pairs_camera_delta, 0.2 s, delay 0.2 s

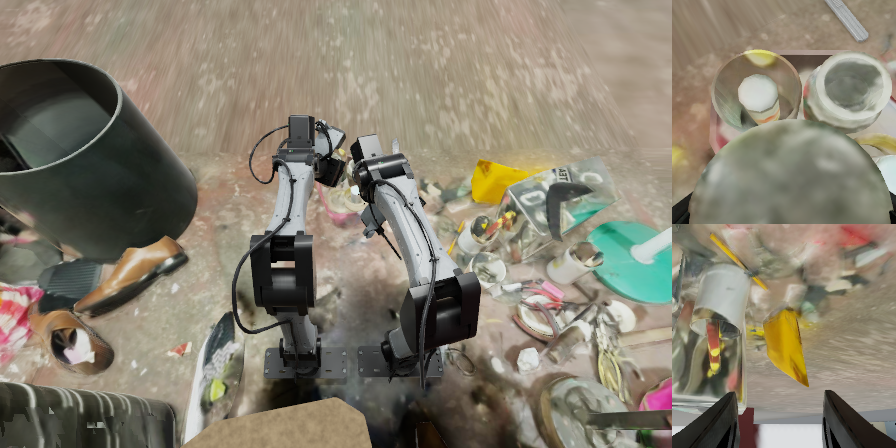R 174 -48 800, 56 9 82, -51 -74 44, 43. L -18 -148 913, 33 -12 94, 87 42 -25, 64. Camera 923, -2 -49 -87

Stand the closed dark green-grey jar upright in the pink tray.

R: position x=+0 y=+0 z=+0 grip=-1 | L: position x=+8 y=+17 z=+33 rotation rx=-1.1 ry=-0.2 rz=-0.2 grip=-16
